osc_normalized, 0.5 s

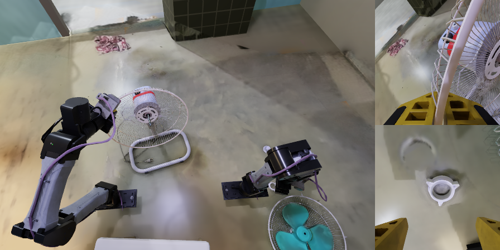R 28 -497 81, 0 1 -100, -95 31 1, 70. L 264 228 484, 82 -24 -52, -49 -77 -42, 4. Camera -165 -34 1088, 49 -3 -87, -7 -100 -1

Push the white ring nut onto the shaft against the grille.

[-0.035, 0.016, -0.289, -0.131, 0.054, -0.074, -0.48, 0.016, -0.028, 0.025, -0.013, -0.007, -0.004, 1.00]
